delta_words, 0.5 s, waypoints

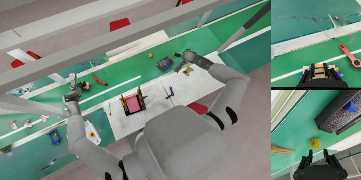R 385 951 622, -8 81 58, -95 -24 20, 30. L -458 968 361, -13 70 70, 98 -2 20, 24. Camera 1014, 0 96 29, 100 0 0

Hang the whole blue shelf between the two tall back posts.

R right 0 tipaway 0 open 1 L right 10 up 27 near 2 cw 3 tipleft 1 close 24
